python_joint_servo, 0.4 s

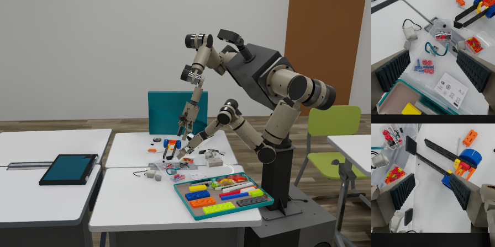R joints -94 -119 -59 82 -30 33 58, 408 -74 106, 37 3 -93, 11 -99 1, 52. L joints -151 -100 115 -113 -22 98 22, 487 186 125, 35 -59 -73, -86 -51 0, 67. Camera 993 1618 833, -32 -88 -34, -94 34 0
right.servo_j([-1.636, -2.073, -1.031, 1.423, -0.524, 0.580, 1.008])
right.gripper.move(0.052)
left.servo_j([-2.642, -1.748, 2.002, -1.977, -0.388, 1.709, 0.380])
left.gripper.move(0.067)

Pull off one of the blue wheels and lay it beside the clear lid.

right.servo_j([-1.622, -2.145, -1.037, 1.397, -0.528, 0.638, 1.242])
right.gripper.move(0.055)
left.gripper.move(0.066)
